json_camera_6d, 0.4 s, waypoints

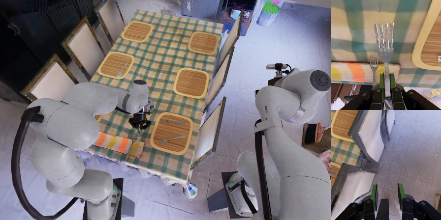R 464 -74 907, -1 4 100, 100 -5 1, 39. L -156 129 1152, -9 78 62, 99 16 -7, 11. Camera 1134, -1 -51 -86
{"right": {"position": [0.464, -0.074, 0.907], "rotation": [-0.050, -0.998, 0.036, 0.999, -0.049, 0.012], "gripper": 0.039}, "left": {"position": [-0.156, 0.129, 1.152], "rotation": [0.150, -0.603, 0.784, 0.985, 0.159, -0.066], "gripper": 0.011}}

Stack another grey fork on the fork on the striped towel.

{"right": {"position": [0.464, -0.074, 0.907], "rotation": [-0.050, -0.998, 0.036, 0.999, -0.049, 0.011], "gripper": 0.040}, "left": {"position": [-0.183, 0.216, 1.109], "rotation": [0.271, -0.592, 0.759, 0.958, 0.240, -0.155], "gripper": 0.000}}
